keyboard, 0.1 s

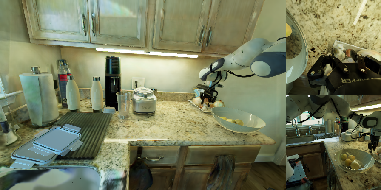R 583 351 935, 0 100 1, -41 -1 91, 56. Camera 427, 2 31 95, 100 -7 0

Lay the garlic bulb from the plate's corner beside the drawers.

> x1
